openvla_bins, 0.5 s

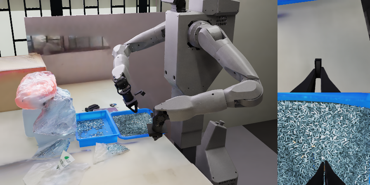R -21 116 1935, 40 80 44, 33 32 -89, 1. L 90 247 1684, -6 69 72, 99 -5 13, 8. Camera 890, 0 -94 -34

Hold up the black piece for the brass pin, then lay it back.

127 113 127 134 181 118 0 116 108 154 157 118 128 13
